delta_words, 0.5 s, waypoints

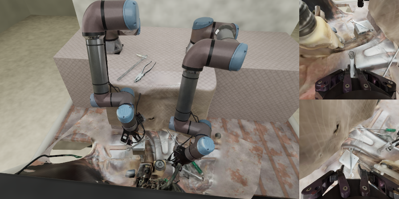R -85 910 595, 10 97 20, 56 11 -82, 49. L 148 996 465, -38 91 13, 31 0 95, 15. Camera 1113, 0 70 71, 100 0 0

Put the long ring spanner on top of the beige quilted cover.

R right 0 tipaway 0 open 1 L left 11 up 166 away 69 ccw 3 tipright 6 close 15
